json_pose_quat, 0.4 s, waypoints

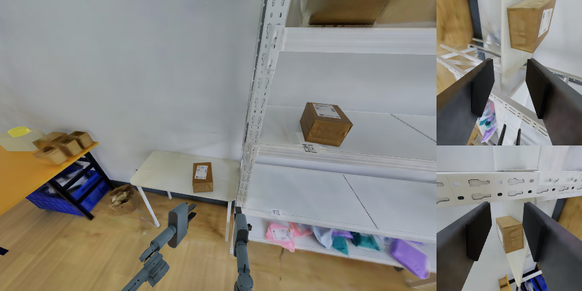R 568 -111 145, 94 -5 -33, -33 6 -94, 37. L 580 120 146, 78 -33 -52, 54 -4 84, 38. Base. Camera 168 -1 883, 80 -1 -61, 0 -100 1
{"right": {"position": [0.568, -0.111, 0.145], "rotation": [0.406, -0.548, 0.604, -0.413], "gripper": 0.037}, "left": {"position": [0.580, 0.120, 0.146], "rotation": [0.428, 0.684, 0.542, 0.233], "gripper": 0.038}, "base": [0.000, 0.000, 0.000]}

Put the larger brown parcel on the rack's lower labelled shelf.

{"right": {"position": [0.569, -0.111, 0.145]}, "left": {"position": [0.580, 0.121, 0.146], "rotation": [0.428, 0.684, 0.543, 0.232], "gripper": 0.037}, "base": [0.018, 0.008, 0.029]}
